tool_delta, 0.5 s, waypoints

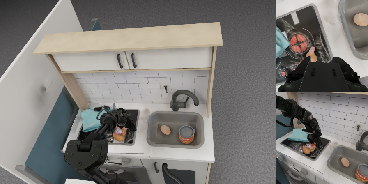R -188 784 504, 3 97 25, 88 9 -46, 43. Camera 855, -13 74 66, 98 18 0

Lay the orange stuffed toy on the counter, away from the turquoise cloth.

R488475497499499507499
